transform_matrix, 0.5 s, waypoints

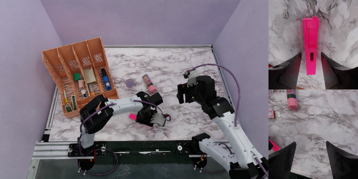R 245 -220 202, 72 24 -65, 32 -95 0, 67. L 163 -11 21, -12 -21 -97, -92 38 3, 43. Camera -146 58 961, 48 -2 -88, -2 -100 2
right matrix: 0.617 0.319 0.720 0.245 0.207 -0.948 0.243 -0.220 0.759 -0.001 -0.651 0.202; gripper: 0.067
left matrix: -0.361 -0.924 -0.124 0.163 -0.900 0.380 -0.213 -0.011 0.244 0.034 -0.969 0.021; gripper: 0.043

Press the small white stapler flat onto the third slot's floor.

right matrix: 0.617 0.319 0.719 0.245 0.208 -0.948 0.243 -0.220 0.759 0.000 -0.651 0.201
left matrix: -0.336 -0.937 -0.096 0.159 -0.903 0.349 -0.250 -0.004 0.267 0.003 -0.964 0.064; gripper: 0.050
